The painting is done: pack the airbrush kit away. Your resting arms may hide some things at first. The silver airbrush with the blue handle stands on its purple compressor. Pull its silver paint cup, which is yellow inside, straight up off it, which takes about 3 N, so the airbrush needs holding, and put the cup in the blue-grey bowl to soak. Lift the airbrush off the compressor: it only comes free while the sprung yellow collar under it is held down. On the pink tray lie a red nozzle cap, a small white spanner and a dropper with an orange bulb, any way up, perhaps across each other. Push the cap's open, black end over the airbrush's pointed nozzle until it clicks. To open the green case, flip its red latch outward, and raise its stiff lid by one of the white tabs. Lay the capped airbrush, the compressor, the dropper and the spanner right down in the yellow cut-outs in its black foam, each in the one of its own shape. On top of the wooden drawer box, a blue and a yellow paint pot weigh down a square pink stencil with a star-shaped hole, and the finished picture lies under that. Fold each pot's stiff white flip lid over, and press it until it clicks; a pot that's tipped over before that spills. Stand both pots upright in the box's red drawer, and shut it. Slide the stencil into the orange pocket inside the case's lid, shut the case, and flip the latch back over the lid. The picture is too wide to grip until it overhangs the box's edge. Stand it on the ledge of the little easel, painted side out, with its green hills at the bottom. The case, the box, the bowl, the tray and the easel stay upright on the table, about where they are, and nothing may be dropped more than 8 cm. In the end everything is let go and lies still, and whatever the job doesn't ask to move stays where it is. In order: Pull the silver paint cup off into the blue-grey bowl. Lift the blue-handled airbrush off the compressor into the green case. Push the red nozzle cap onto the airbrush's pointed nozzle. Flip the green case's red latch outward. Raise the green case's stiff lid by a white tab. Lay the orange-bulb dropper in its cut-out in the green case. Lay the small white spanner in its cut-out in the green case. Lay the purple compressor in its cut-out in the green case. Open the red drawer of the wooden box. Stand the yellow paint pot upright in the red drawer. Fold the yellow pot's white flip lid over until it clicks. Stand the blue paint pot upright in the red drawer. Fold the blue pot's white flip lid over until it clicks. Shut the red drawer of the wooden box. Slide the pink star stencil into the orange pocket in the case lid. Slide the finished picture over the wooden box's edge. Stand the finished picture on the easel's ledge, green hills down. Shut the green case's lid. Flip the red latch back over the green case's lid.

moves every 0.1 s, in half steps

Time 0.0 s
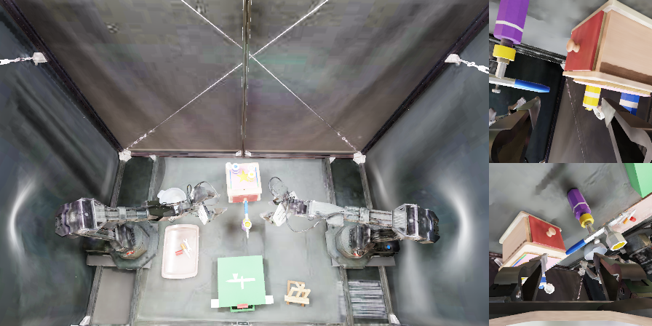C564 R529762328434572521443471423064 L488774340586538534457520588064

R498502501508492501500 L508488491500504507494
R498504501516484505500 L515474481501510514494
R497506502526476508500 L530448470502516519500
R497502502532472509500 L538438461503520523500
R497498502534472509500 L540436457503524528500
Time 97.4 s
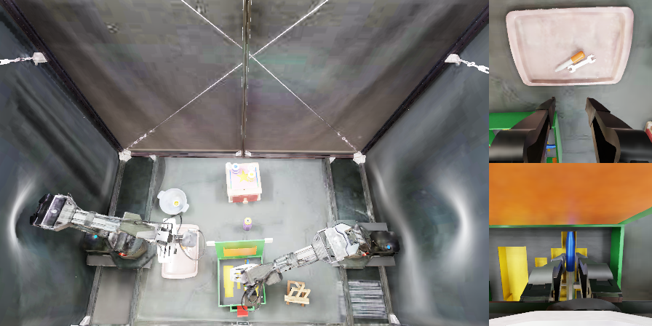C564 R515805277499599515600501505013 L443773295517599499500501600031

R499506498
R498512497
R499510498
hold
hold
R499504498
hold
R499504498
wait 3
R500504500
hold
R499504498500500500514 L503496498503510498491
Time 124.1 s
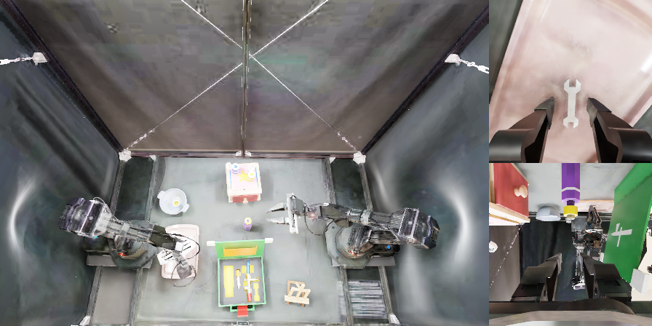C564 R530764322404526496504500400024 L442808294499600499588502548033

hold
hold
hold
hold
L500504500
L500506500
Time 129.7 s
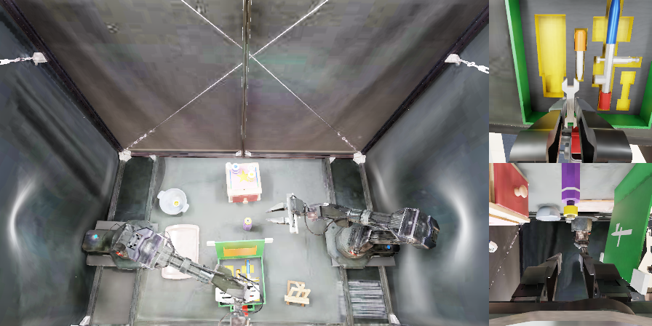C564 R530764322404526496504500400024 L503789257494600502600506505007

L553470497496498491494
L536470501496498491494
L531472501496498491494
L531474501496500491494
L533476500497500492494
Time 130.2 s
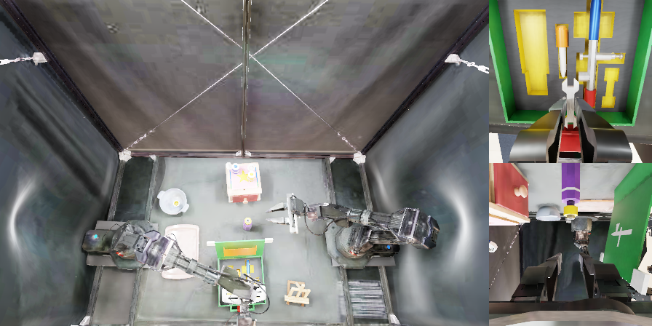C564 R530764322404526496504500400024 L508790256495600501600505505007

L531476501497498492494
L528474501497498492494
L530476503497498492494
L528474504497498492494
L524470505497498492494
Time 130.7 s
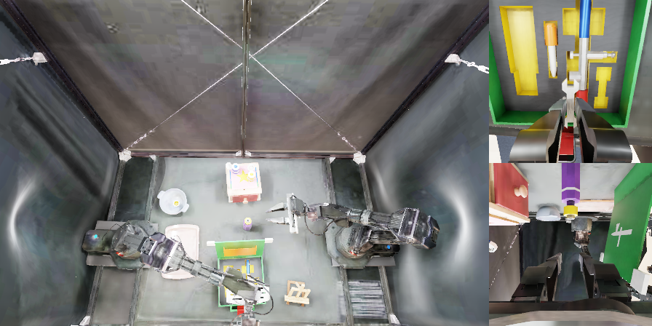C564 R530764322404526496504500400024 L511791256495600501600505505007

L518468504496498491494
L515466504497498492493
L515466504497498492494
L514468505497498492494
L514468505497498492494
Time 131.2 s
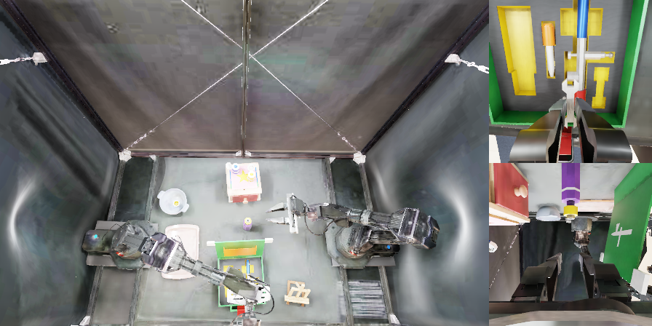C564 R530764322404526496504500400024 L512791256495600501600505505007

L512468503497500492493
L508472501497500492493
L504476499
L503486500
L500496500
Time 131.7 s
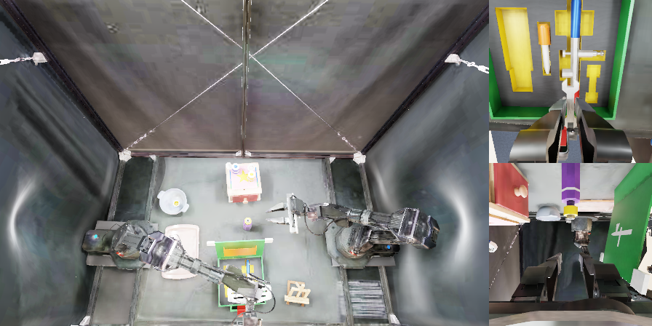C564 R530764322404526496504500400024 L514788256499600500600501506007

hold
hold
L507508500507500502494
L518518501515500504494
L526534501522500503494
L528546497526500505494
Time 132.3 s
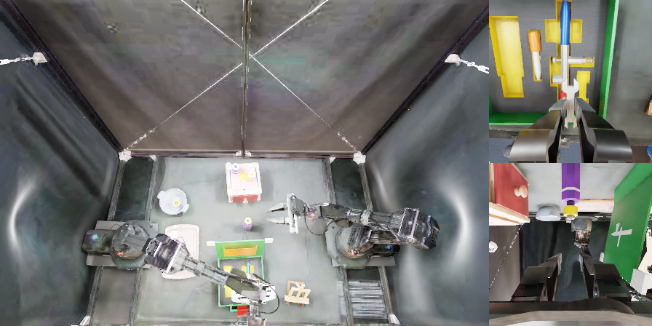C564 R530764322404526496504500400024 L517788258499600505600501506007

L527546492525502503494
L523546490524502505493
L513548490517500502494
L506548491511500502494
L501544492507500502493
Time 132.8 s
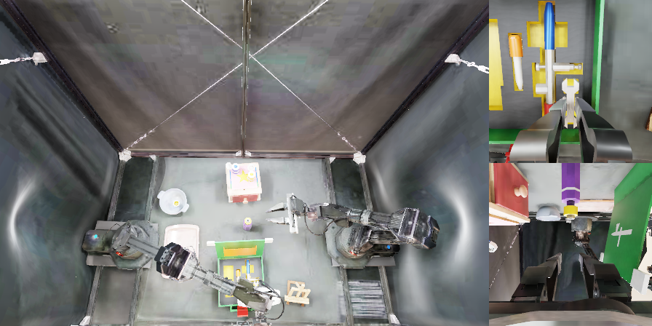C564 R530764322404526496504500400024 L522795258498598519600501506007

L500538490
L498536491
L498532491
L496532491
L494534492
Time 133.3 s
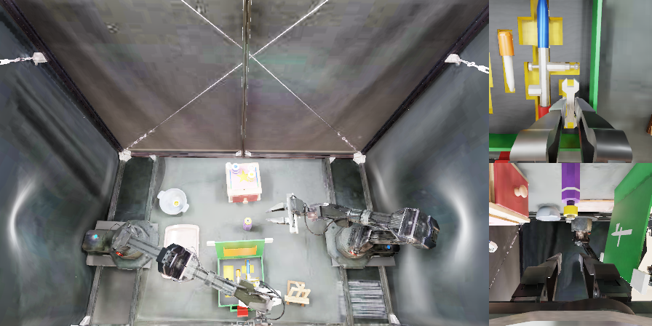C564 R530764322404526496504500400024 L523798258499598519600500506007

L491538494
L490536493
L487530492505500504493
L488526494
L488522494
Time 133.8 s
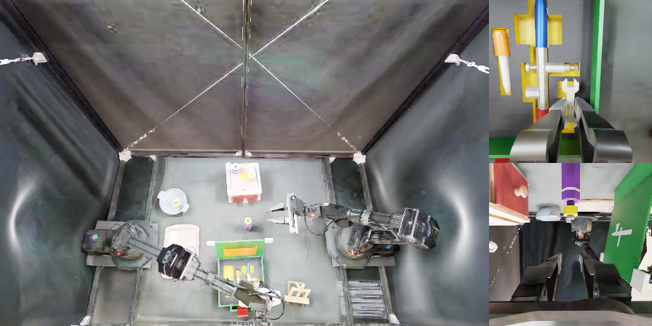C564 R530764322404526496504500400024 L523801258499598519600500506007

L488520491
L490518493
L491516494
L493512498
L498508501
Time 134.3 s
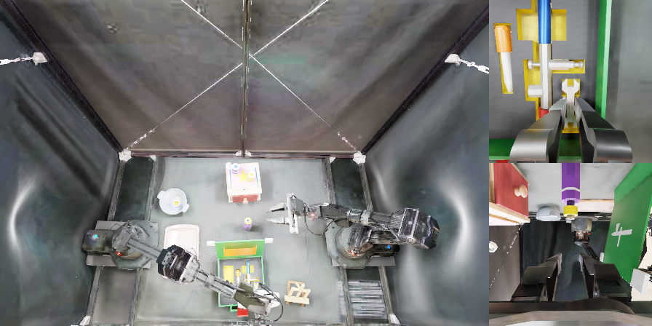C564 R530764322404526496504500400024 L522802257498598521600501506007

L498506501
L498504501
L498504501
L498504501
L498504501
L500504497
L500502493
L500504487
L501502484
L501502482
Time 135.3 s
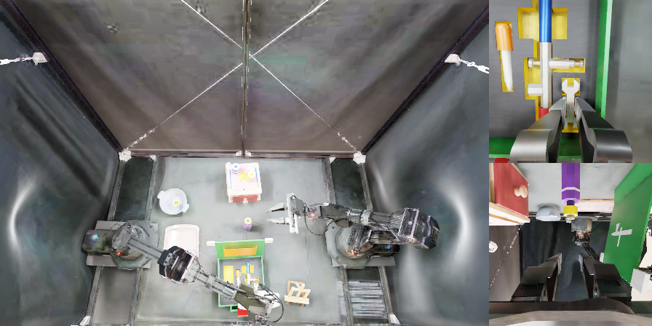C564 R530764322404526496504500400024 L522802256497598522600501507007

L501502479
L500502480
L501496484
L501496484
L501496484
L501496484
L501496484
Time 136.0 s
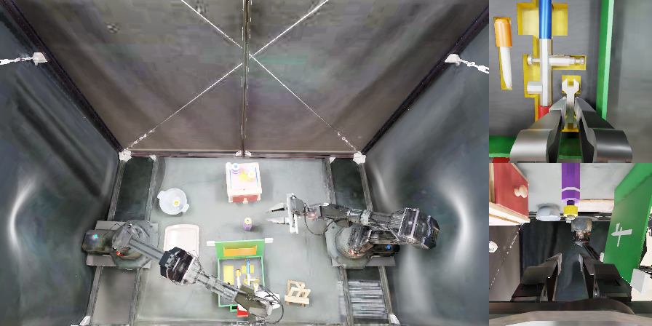C564 R530764322404526496504500400024 L522803255497598522600502507007

L501496484
L500496490
L501496492
L501496492
L501496492497502500514
L501496492497502500506
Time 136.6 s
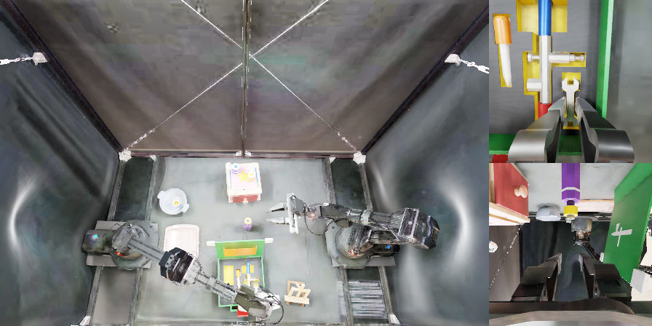C564 R530764322404526496504500400024 L522803254497598521600502506012

L501496492
L501498504
L505496514
L504498515
L505496514
L504500515
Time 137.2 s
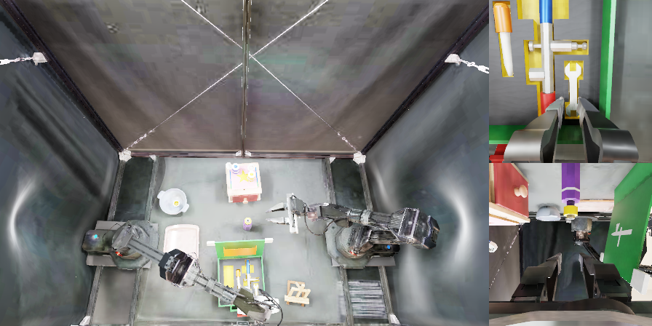C564 R530764322404526496504500400024 L521803252497598520600502505013

L502502516
L501506514
L499508516
L499506516
L499506516
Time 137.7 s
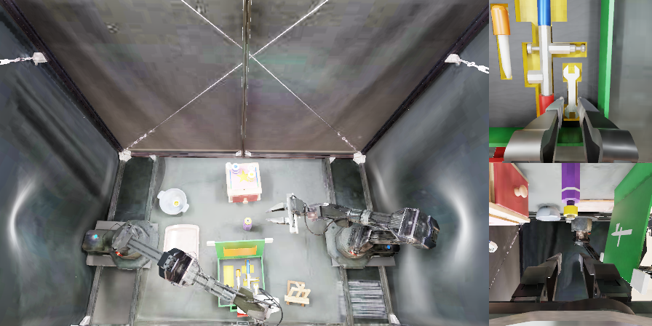C564 R530764322404526496504500400024 L522803252498598520600501505013

L499506516
L501506514
L499506516
L498508514
L499506516
L501506514
L501506514
L499506516
L498508514
L499506516501496502487
L499506516501496502487
L501506514
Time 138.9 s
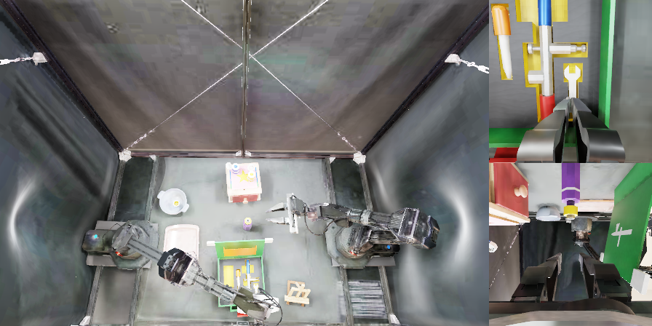C564 R530764322404526496504500400024 L522803252498598520600501504000

L501506514
L501506514
L501504514
L502494516
L499486516
L500488520
L501488524
L501496522
L501502512
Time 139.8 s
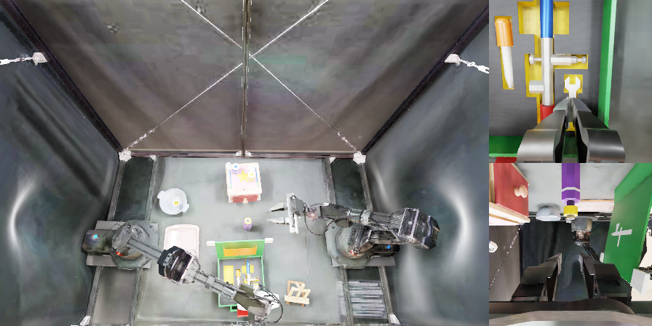C564 R530764322404526496504500400024 L522803255497598520600502506000

L501502504
L498508504
L501510504
L500510503
L500508503
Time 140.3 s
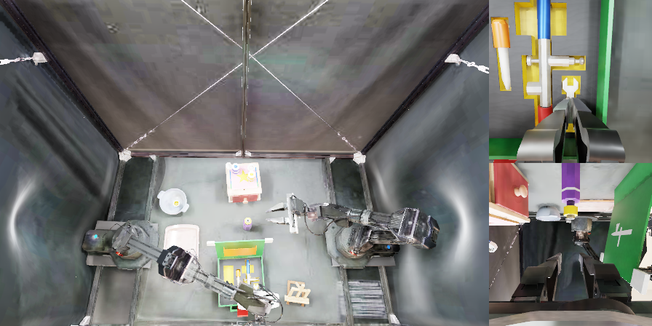C564 R530764322404526496504500400024 L522803256498598520600501506000

L497508502
L497510502
L497508502
L497508502
L497508502
L497508502
L497508502
L497508502
L497508502
L497508502
R496524501502494499540 L497488502
R492552506505488496540 L494468505
R492568509504486495526 L480444503
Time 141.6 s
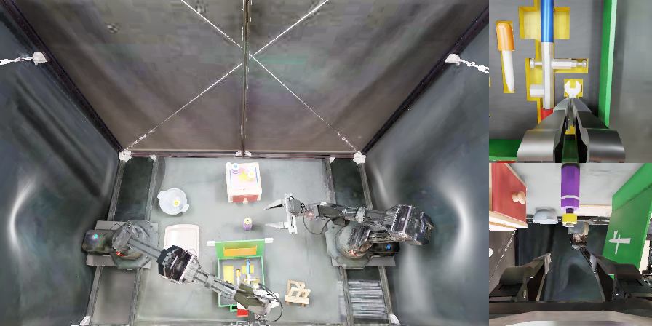C564 R529770322404528492509501400059 L521802257496598521600502507000

R492570509502486496507 L469422499
R492560506500486497500 L466416495
R490558507500486500500 L453424501500494497500
R487562510500486503500 L439432506500486497500
R490548507498490501500 L448448502500488497500
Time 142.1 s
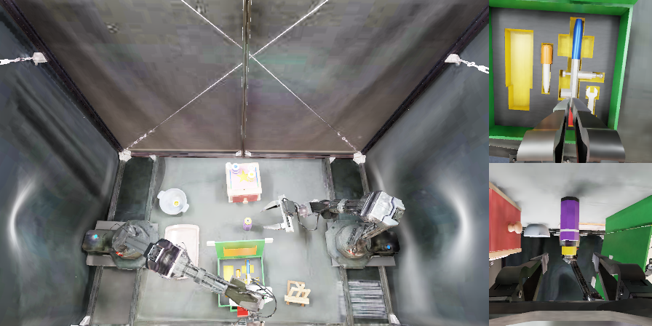C564 R528784323406530482519501402063 L513789261495598522599502513000

R488550507497490502500 L446454506499486496500
R484558505496488505500 L437462513500480493500
R489542506498490504500 L452468506498486494500
R478530504499494506500 L449468509498484494500
R465526497499496506500 L439468516498480491500
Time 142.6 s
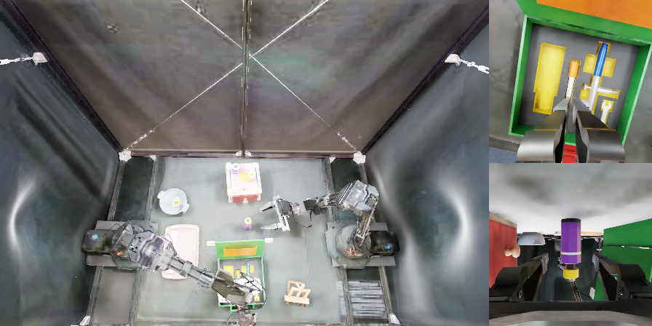C564 R524795325407527476525499403063 L502782265496598521596498527000

R469520496 L448470512498484491500
R483508491 L447470513497482490500
R492498496 L438470517496478488500
R496496498 L445472517497480490500
R498496497 L443472521496480488500
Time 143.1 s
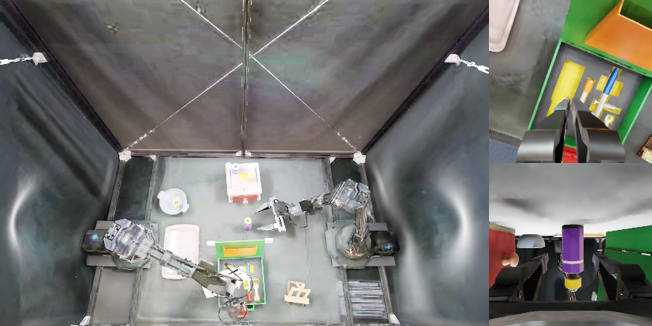C564 R522797324407527475525499403063 L492776270500598519591492541000

R496494495 L437472526495476486500
R496494495 L443476521493478488500
R498496497 L442478526492474486500
R499496496 L439480536491470484500
L455484529492476486500
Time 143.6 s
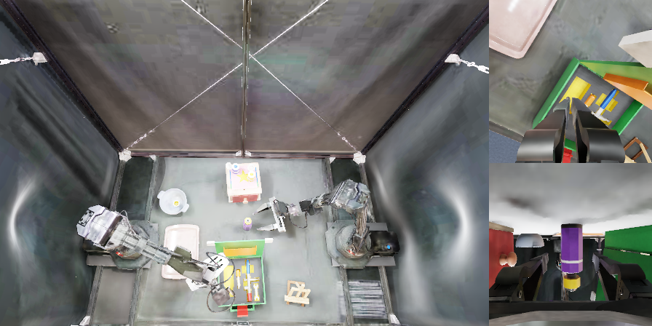C564 R521797324407526475526499403063 L479769277510599514579484560000

L455488534492472486500
L450490540491468484500
L449490549488462481500
L453492551488460481500
L458498554487460482500
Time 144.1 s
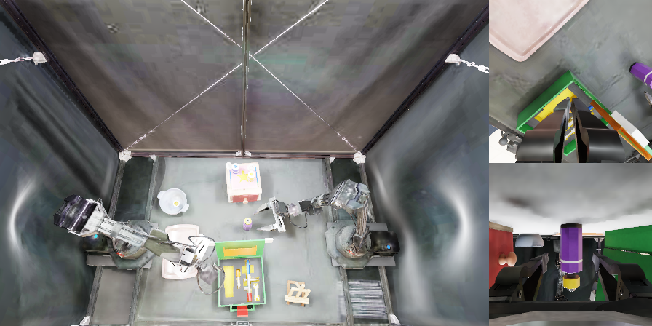C564 R521797324407526475526499403063 L468764287522597509557480580000

L463500553487462482500
L468504554488460484500
L470506553489458486500
L472508552489458486500
L474508552489460486500
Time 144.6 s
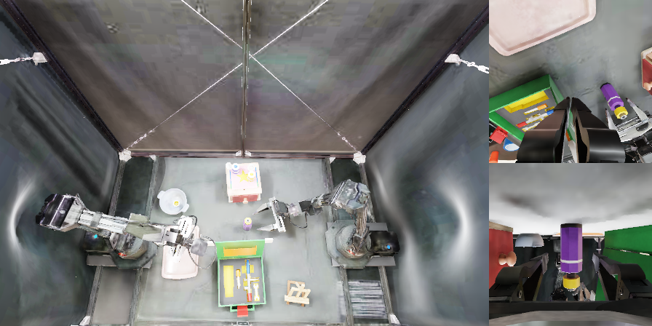C564 R521797324407526475526499403063 L461762300534594508526482595000

L476510551489460486500
L477508550489460486500
L476510548489460486500
L479510549489460486500
L478510547489460486500
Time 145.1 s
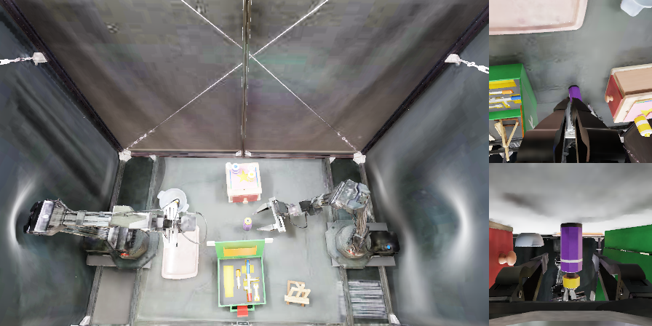C564 R521797324407526475526500403063 L455761311546588513493489599000

L481510545490462487500
L487512530494474492500
L491514524494478495500
L493514523495480496500
L492514526495478496500
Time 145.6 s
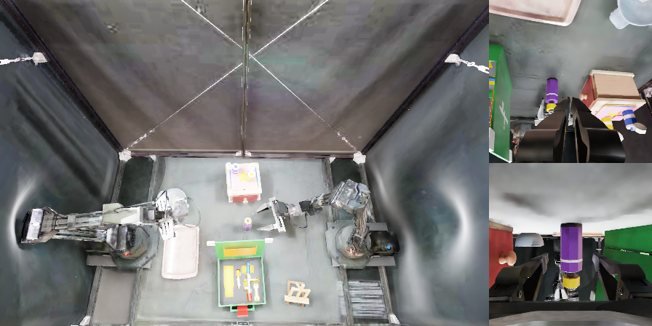C564 R521797324407526475526500403063 L451759318552584519472496596000

L495514519496482498500
L497516512497490502500
L498516511497490502500
L498514511496488501500
L498514514497488500500
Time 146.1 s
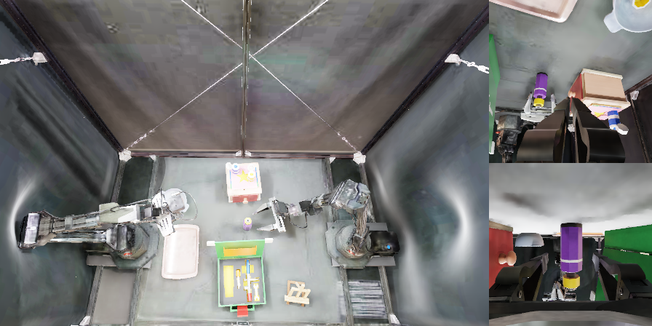C564 R521797324407526475526500403063 L450759321554582522463500593000

L496514515497488500500
L498516511497490502500
L502516506498496504500
L504516502499498506500
L503518500498500507500
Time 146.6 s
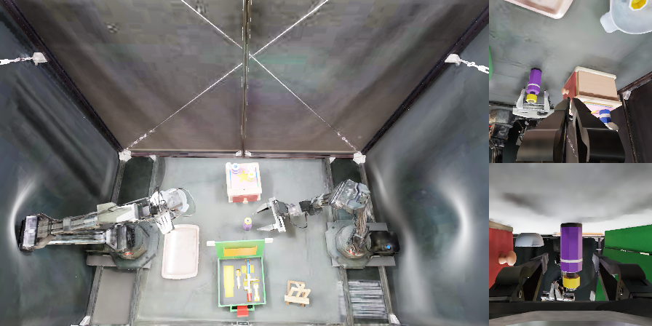C564 R521797324407526475526500403063 L449759323555580524458501591000

L504518499498500507500
L504518499498500507500
L504512499
L502508499
L502504499
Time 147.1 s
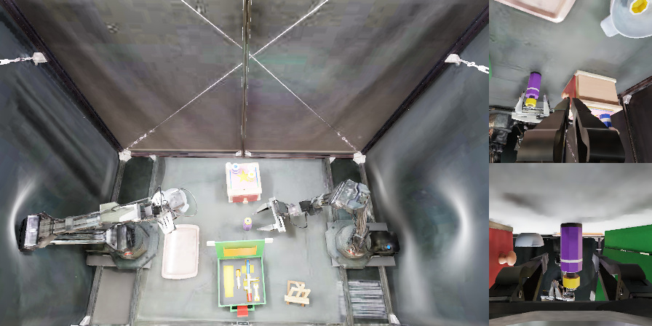C564 R521797324407526475526500403063 L449761323553582523458501591000

hold
hold
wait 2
R499500498500506500500
R498500494500514500500
R497500490500522500500
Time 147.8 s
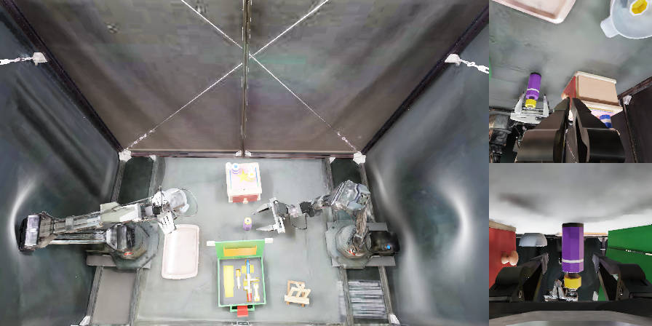C564 R521797324405526480520500402063 L449761323552582523458501591000

R495500486500526500500
R496500491500528500500
R497500492500528500500
R489504496500524500500
R480504497500518500500
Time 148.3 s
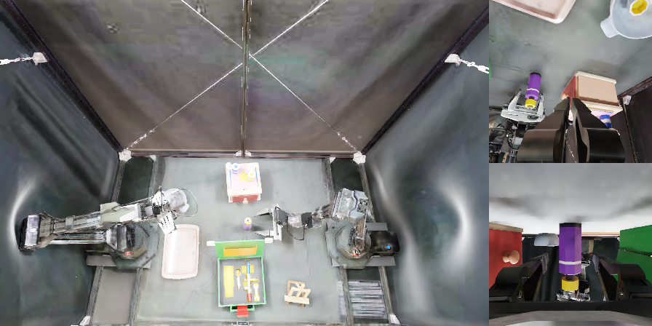C564 R519797321403525498502500400063 L449761323552582523458501591000

R484504499500512500500
R484508502
R480508503
R477508503
R476508501
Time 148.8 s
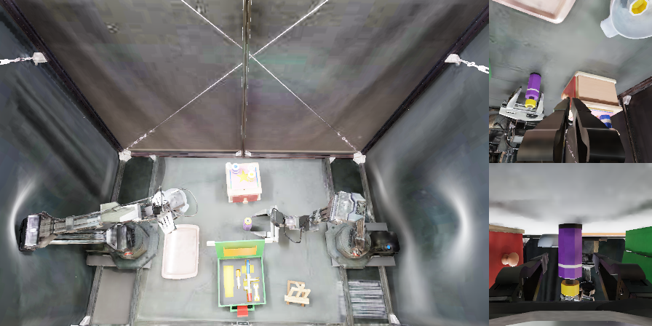C564 R516798321403526502497499400063 L449761323552582523458501591000

R476506501
R478506501
R484504502
R488504501
R490504500
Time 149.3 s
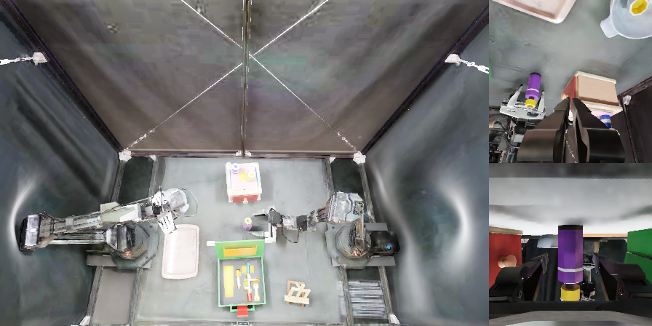C564 R514798321403526502497500400063 L449761323552582523458501591000

R492502499
R492502499
R493502500
R494502499
R496500501
hold
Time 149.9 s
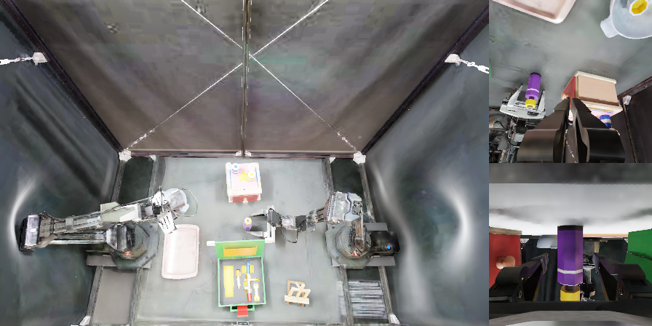C564 R513799321403526502498500400063 L449761323552582523458501591000

hold
hold
hold
R500500500500500500460
R500500500500500500460
R500498500500500500460
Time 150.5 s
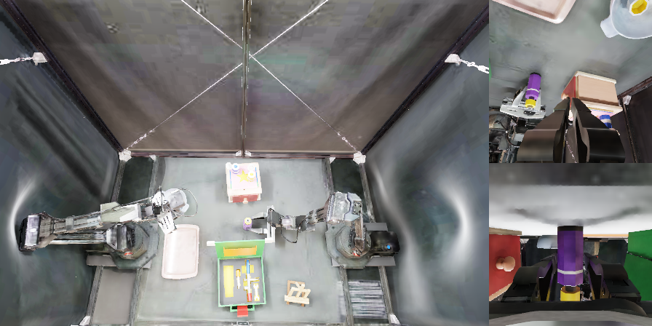C564 R513799321403526502498500400036 L449761323552582523458501591000

R500500500500500500465
R500500500500500500465
R500500500500500500465
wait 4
R500472500
R498446501
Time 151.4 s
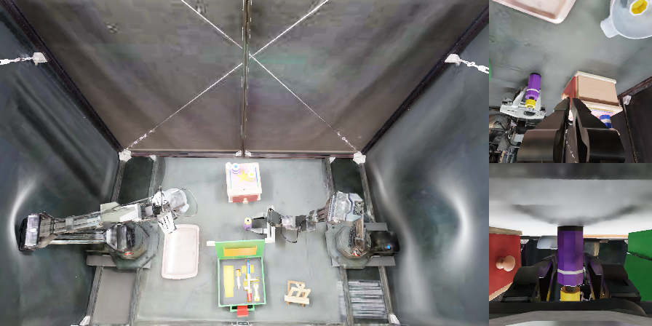C564 R513797321404527502498500400036 L449761323552582523458501591000

R487416500502498509490
R477404500501498514490
R454390502505498524490
R434376502507496532490
R423368498508496537490
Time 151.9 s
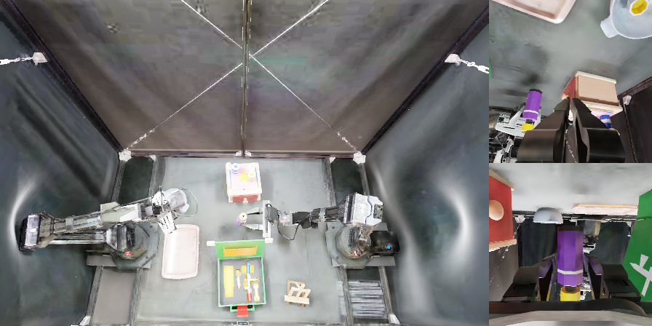C564 R505778322401514501500504400036 L449761323552582523458501591000

R422366499508496537490
R422364499508496537490
R422362499507496540490
R422360499507496540490
R423366498506496538490
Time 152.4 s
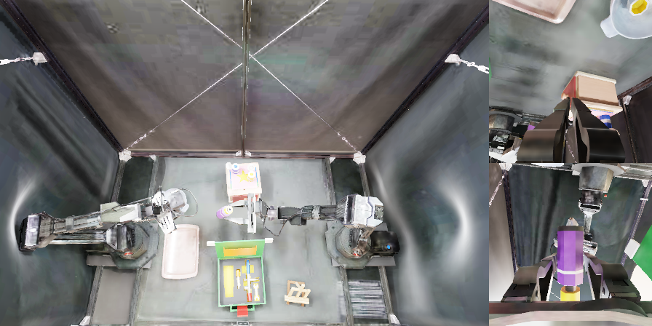C564 R488752322401489498501511401036 L449761323552582523458501591000

R424372485512496529490
R425376474517496522490
R441406449524496505490
R456432433528498491490
R475450441523498490490
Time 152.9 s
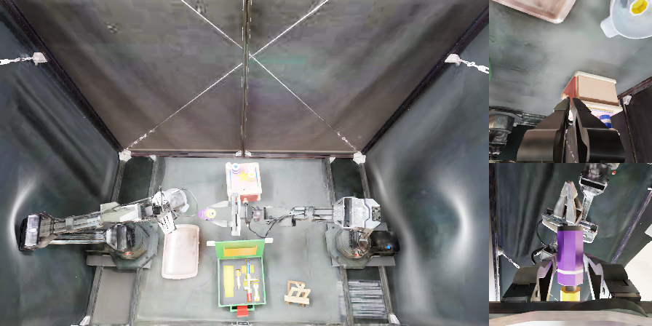C564 R474737315401487493503527404036 L449761323552582523458501591000

R492452436523498487490
R500458434527498482490
R507466427529498478490
R510474420530494477490
R512480423530494477490
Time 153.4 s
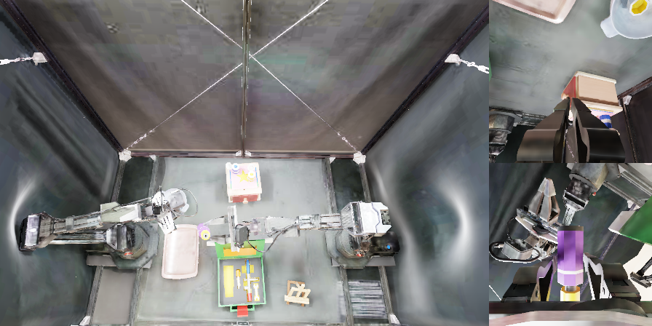C564 R474738300401509490513547413036 L449761323552582523458501591000

R512480426530492477490
R512480430529492478490
R514480432529490478490
R513482435527490477490
R514486439527490477490
